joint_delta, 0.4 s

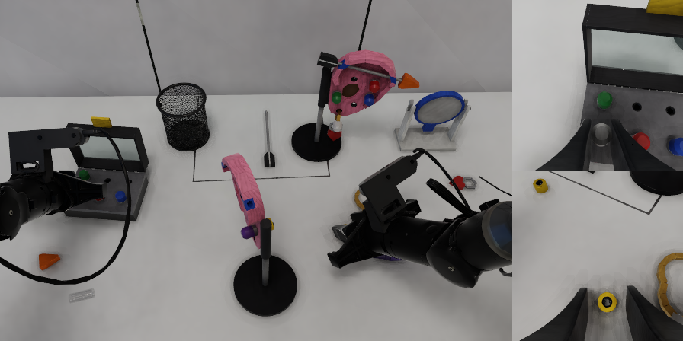R joints 19 114 -36 -25 -29 11, 363 -142 22, 58 40 -71, 56 -83 -1, 31. L joints 1 104 -41 -3 -14 2, 417 304 71, 71 1 -70, 1 -100 0, 15. Camera 2 0 623, 62 0 -78, -1 -100 -1

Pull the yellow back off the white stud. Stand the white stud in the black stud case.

R505530500534469469499 L501524506510470490485
